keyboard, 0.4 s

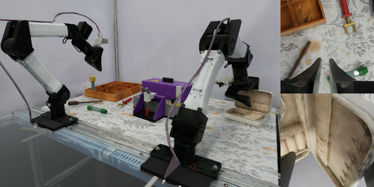R 527 257 868, 39 85 36, 62 -53 58, 91. L -223 131 1042, 57 65 50, 67 0 -75, 13. Camera 350, 0 26 97, 100 1 0

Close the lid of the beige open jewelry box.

R> a1
